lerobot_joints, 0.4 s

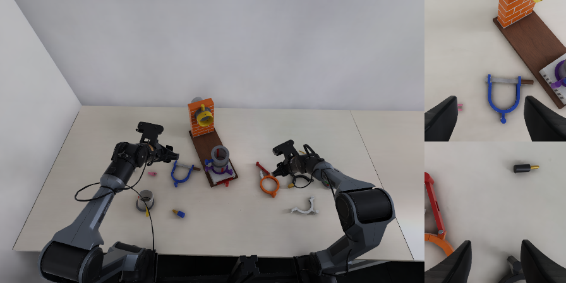R joints 2 97 -49 -5 21 -14, 363 -245 68, 44 3 -90, 43 -89 18, 45. L joints -15 71 -57 0 45 1, 321 230 232, 57 -12 -82, -20 -98 1, 60. Camera -117 41 929, 57 2 -82, 3 -100 0
{"right_j1.pos": 2.2, "right_j2.pos": 96.6, "right_j3.pos": -48.8, "right_j4.pos": -5.2, "right_j5.pos": 20.7, "right_j6.pos": -14.3, "right_grip.pos": 46, "left_j1.pos": -15.1, "left_j2.pos": 71.4, "left_j3.pos": -56.7, "left_j4.pos": -0.2, "left_j5.pos": 44.8, "left_j6.pos": 0.7, "left_grip.pos": 61}

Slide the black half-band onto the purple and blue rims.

{"right_j1.pos": -4.6, "right_j2.pos": 99.9, "right_j3.pos": -56.2, "right_j4.pos": 2.9, "right_j5.pos": 35.1, "right_j6.pos": -33.1, "right_grip.pos": 37, "left_j1.pos": -14.1, "left_j2.pos": 71.7, "left_j3.pos": -57.0, "left_j4.pos": -0.8, "left_j5.pos": 45.4, "left_j6.pos": 0.8, "left_grip.pos": 62}
